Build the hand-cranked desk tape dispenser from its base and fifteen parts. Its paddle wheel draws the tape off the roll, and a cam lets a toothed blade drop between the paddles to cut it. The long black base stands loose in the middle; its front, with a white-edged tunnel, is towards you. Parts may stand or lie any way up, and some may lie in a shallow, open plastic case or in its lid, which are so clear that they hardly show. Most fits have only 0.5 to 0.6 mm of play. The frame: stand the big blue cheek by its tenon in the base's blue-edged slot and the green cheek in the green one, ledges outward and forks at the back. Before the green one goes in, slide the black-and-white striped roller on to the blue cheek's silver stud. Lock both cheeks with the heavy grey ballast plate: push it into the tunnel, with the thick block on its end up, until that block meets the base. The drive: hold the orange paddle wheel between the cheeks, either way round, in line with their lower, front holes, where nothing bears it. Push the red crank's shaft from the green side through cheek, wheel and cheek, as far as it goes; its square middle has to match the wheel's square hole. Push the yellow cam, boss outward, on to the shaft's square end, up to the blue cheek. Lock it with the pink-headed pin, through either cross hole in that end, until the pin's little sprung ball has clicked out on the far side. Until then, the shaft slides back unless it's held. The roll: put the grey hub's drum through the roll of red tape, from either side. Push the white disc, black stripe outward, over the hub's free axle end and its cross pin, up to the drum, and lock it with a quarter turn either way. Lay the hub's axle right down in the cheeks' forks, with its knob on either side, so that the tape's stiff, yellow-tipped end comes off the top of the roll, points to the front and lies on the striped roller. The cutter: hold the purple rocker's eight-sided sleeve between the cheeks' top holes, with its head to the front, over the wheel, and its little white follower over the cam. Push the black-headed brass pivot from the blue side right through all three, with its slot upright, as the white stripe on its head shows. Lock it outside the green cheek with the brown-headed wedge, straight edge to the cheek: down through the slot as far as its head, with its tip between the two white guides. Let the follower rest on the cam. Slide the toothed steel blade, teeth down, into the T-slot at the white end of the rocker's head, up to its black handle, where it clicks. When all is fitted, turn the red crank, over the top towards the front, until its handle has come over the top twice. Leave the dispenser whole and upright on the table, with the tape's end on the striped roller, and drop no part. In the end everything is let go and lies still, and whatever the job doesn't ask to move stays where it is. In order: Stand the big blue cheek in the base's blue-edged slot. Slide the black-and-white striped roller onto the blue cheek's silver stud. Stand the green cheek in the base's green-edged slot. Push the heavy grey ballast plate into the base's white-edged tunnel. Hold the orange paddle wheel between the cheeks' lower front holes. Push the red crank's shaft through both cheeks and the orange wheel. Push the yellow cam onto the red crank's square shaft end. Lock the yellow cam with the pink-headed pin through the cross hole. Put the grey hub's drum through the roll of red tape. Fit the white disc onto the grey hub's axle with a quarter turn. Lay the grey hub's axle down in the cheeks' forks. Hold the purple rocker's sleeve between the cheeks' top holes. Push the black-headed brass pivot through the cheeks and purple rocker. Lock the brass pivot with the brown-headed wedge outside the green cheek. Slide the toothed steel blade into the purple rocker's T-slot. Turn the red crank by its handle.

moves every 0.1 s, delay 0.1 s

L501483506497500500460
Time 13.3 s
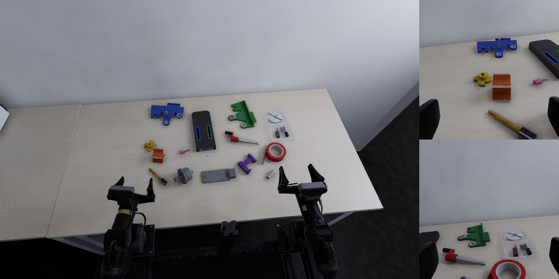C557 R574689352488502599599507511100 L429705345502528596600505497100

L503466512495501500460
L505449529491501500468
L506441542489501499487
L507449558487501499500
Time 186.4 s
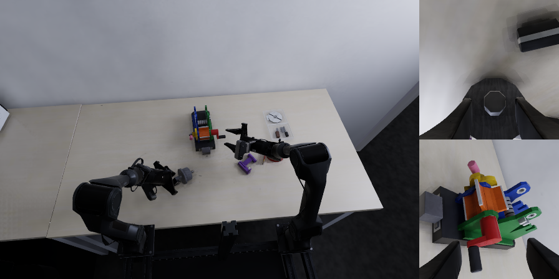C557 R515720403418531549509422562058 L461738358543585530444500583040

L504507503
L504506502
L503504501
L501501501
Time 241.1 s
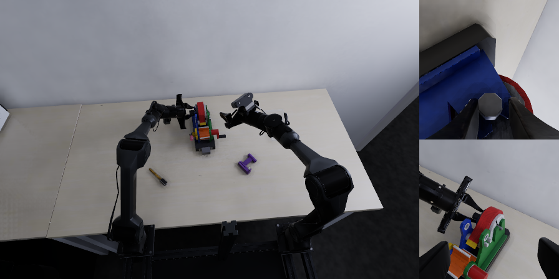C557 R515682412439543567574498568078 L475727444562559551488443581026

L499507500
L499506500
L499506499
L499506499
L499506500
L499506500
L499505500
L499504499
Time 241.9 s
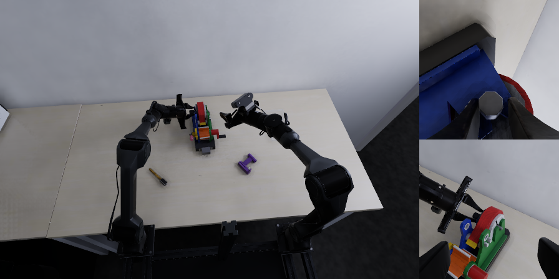C557 R515682412439543567574498568078 L475728444562559551487443581026

hold
hold
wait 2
R491507501493498502500 L498493495
R483514503486495505500 L496486490
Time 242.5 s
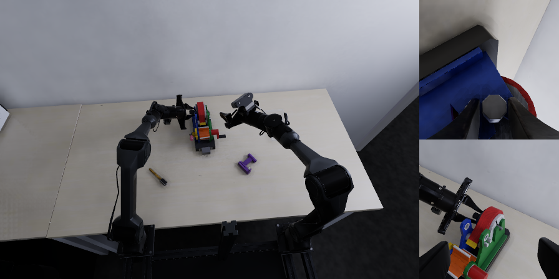C557 R515682412439543567574498568078 L475729444562560551488443581026

R484514503488496505500 L497485491
R490514500492496502500 L498487495
R496510500496498500500 L499492499
R498506501 L500495499
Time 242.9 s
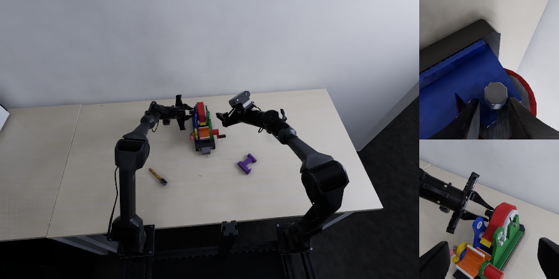C557 R511684412435546560571509570078 L475726441562560551488443582026

R499505502 L500495500
R500506502 L500495500
R500505501 L500495500
R499503500 L499496500
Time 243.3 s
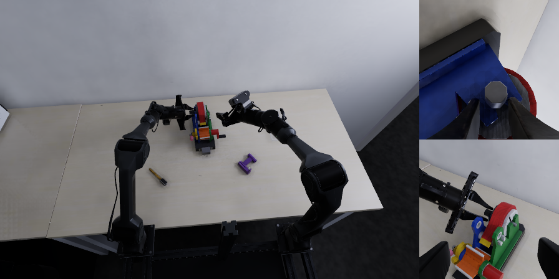C557 R511685413435547560571509570078 L475726441562560551488443581026

R499502500 L499498500
hold
hold
hold
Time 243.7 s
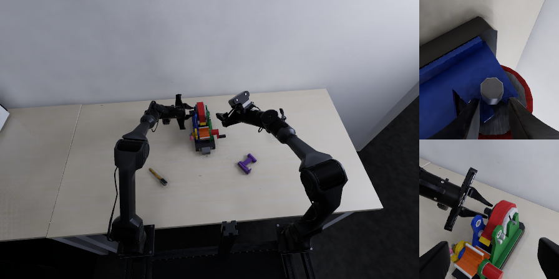C557 R511685413435547560571509570078 L475725441562560551488443581026

R493513501489499501500 L498492488498501500540
R486526503478497503500 L496483475497501501540
R488541503468499502500 L501474456496505504530
R493550501464501499500 L506470443496509507510
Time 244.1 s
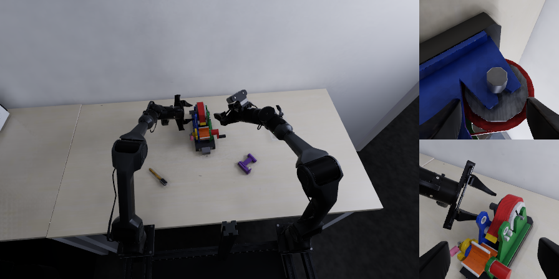C557 R508691414433556549569523568078 L474720435562561550489444582067

R501547499466504497500 L519469435501519513500
R507542499471506495500 L531469433506527517500
R507525499482505496500 L540473430512535521500
R505511500491503498500 L541476429515539523500
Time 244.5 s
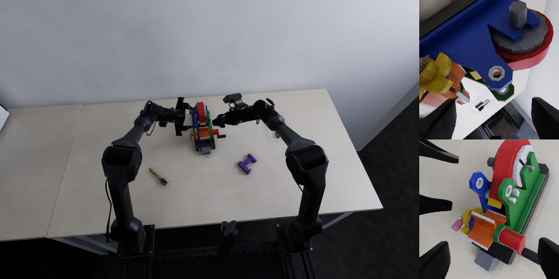C557 R508706413438573529574541553078 L481708415562568538517440579069

R502502500 L538486427515541524500
L536495425514542524500
L532511425510541521500
L530524425506539519500
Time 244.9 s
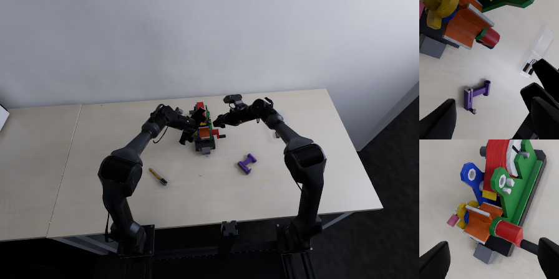C557 R509707413439574528574542552078 L493703394560577523557439555069

L526536428501536516500
L523542430498533515500
L521548433498533514500
L520551435498534514500
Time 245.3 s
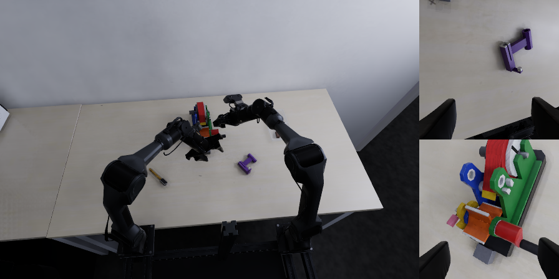C557 R509707413439574528574542552078 L503714368550586499584451522069

L524552450505538514500
L529551464511542514500
L538538493522543510500
L547525518529541505500
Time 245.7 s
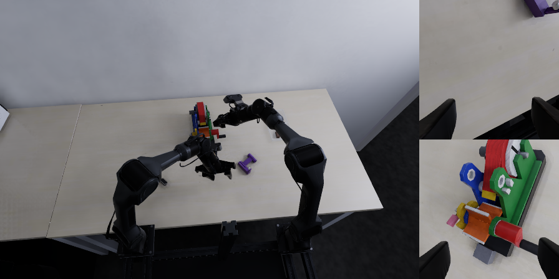C557 R509707413439574528574542552078 L511728355536592486591462486069

L555513542535536500500
L559507554537532498500
L556508560535526498500
L552510562533521499500
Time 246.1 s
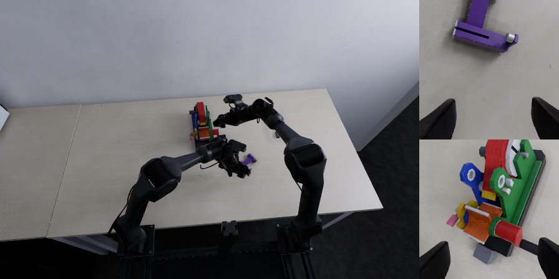C557 R509707413439574528574542552078 L530733369534594509574479436069

L542513556527515499500
L534514549523511500500
L525516534515507500500
L520518523510504500500
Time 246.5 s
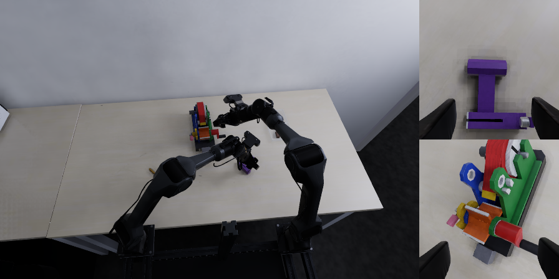C557 R509707413439574528574542552078 L541738386536590526565496424069

L513513512506503500500
L509507506504502500500
L506501503503502499500
L506498502503501499500
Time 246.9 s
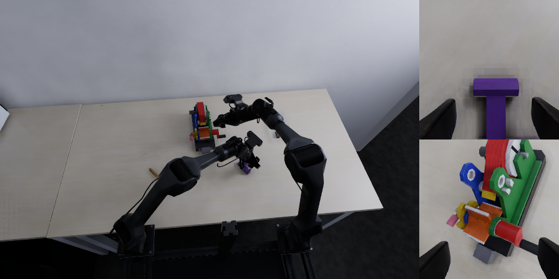C557 R509707413439574528574542552078 L542742388536589528564499423069

L506499502
L505499502
L504499501
L503500501
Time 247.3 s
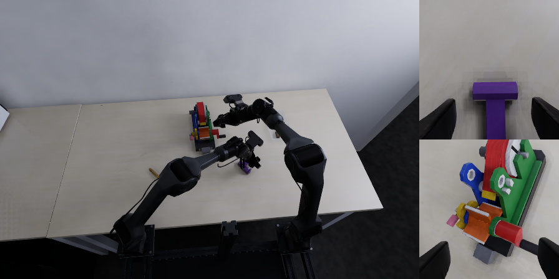C557 R509707413439574528574542552078 L543741389536588529562500422069

hold
hold
hold
hold
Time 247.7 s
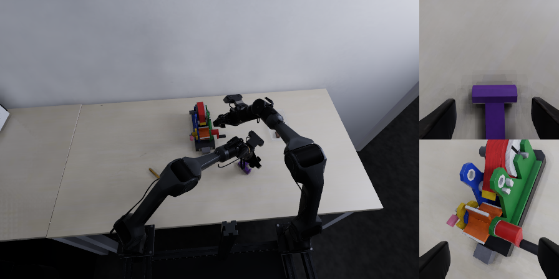C557 R509707413439574528574542552078 L544741389537588530563500422069

hold
L501505501
L503509501499500501500
L503509501
L502509501
L501509501
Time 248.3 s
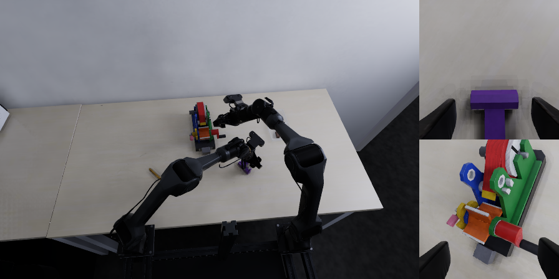C557 R509707413439574528574542552078 L545743390537588530563500422069

L501509501
L502509501
L501509501
L501508501
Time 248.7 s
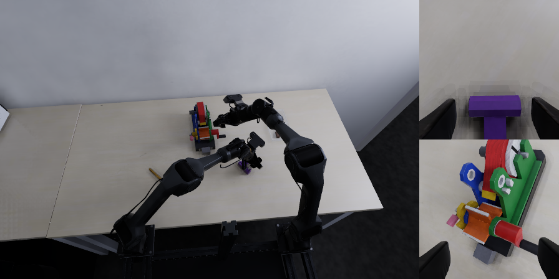C557 R509707413439574528574542552078 L546746391537588530563500422069

L500506500
L499503499
L498502498
L498501498
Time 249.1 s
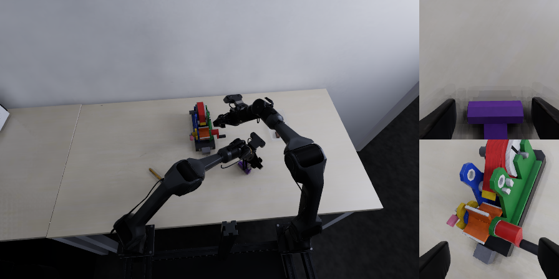C557 R509707413439574528574542552078 L547747391537588530563500422069

L498501498
L498501498
L498501498
hold
hold
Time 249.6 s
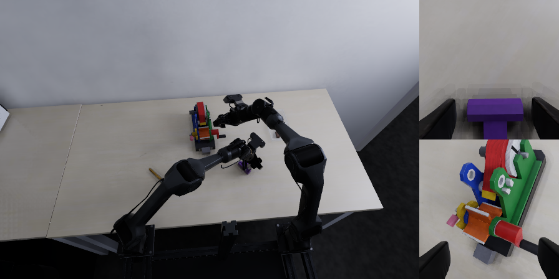C557 R509707413439574528574542552078 L546748391536589529563500422069

hold
L500500500500500500460
L500500500500500500460
L500500500500500500460
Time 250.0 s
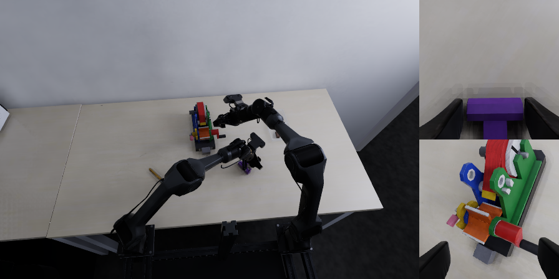C557 R509707413439574528574542552078 L546748391536589529563500422047

L500500500500500500460
L500500500500500500460
L500500500500500500460
hold
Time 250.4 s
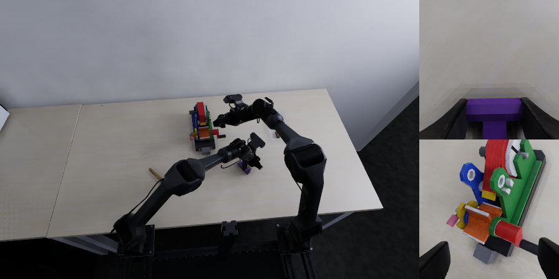C557 R509707413439574528574542552078 L546748391536589529563500422047

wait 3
R497494482502505498462
R494489464503509496462
R489480445508514501475
R488483456508509503494
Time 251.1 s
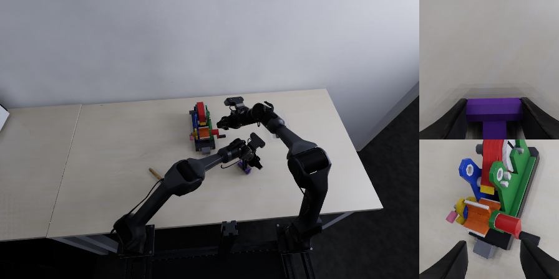C557 R509704404444575536580538546041 L546748391536589529563500422047

R493489477505505503500
R498496494502502502500
hold
R499501498
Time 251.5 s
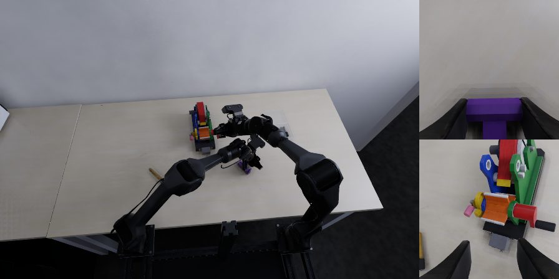C557 R507701399444571542581538545040 L546748391536589529563500422047

R499500498
R498500498
R498500498
hold
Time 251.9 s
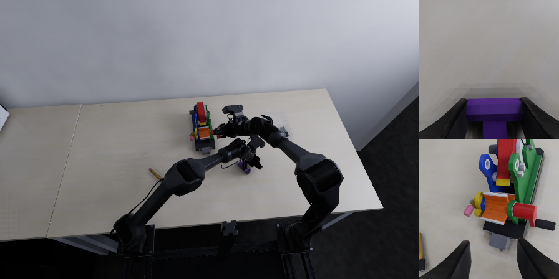C557 R507701398443571542581538544040 L546748391536589529563500422047

hold
L492499491497497498490
L485497482495494496490
L478492474487482491490
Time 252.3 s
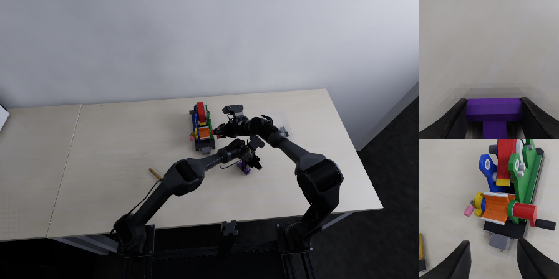C557 R507701398443571542581539544040 L544748388535589528564499423047

L477486471480472486490
L475484475476464484490
L475482480475460483490
L471485489476458484490
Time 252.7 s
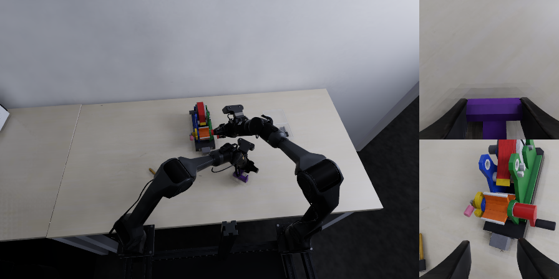C557 R507701398443571542581539544040 L537745378538590520581478446047

L468488493477456484490
L465490498478455486490
L464491501479455486490
L461491508481454487490
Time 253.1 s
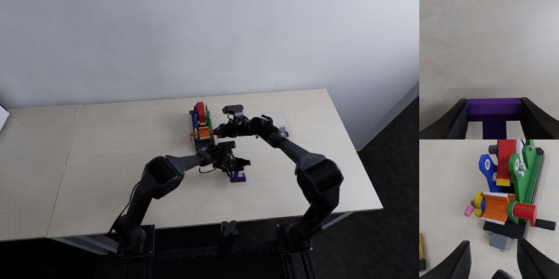C557 R507701398443571542581539544040 L526742373542589517591458496047

L459491513483454487490
L457489521485453486490
L455487526487452485490
L453483532489452484490
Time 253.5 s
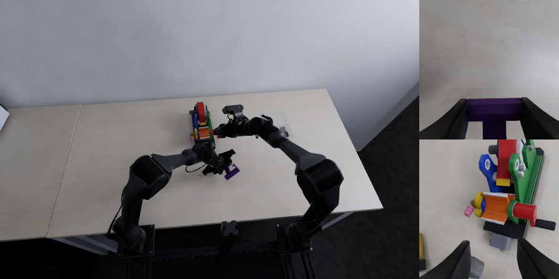C557 R507701398443571542581538544040 L513739376543587522574452547047

L451480536491452484490
L458469545498460484490
L466460553503466484490
L474458551507475487490
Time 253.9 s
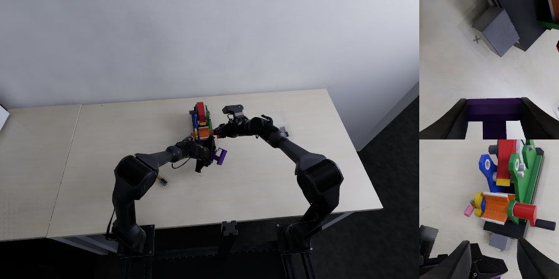C557 R507701398443571542581538544040 L497731389542582539530447580047

L478459546508479488490
R510498510503506502500 L486471530506487492490
R519497521507513504500 L491483517504493496490
R517500518510518506500 L496491509503497498490
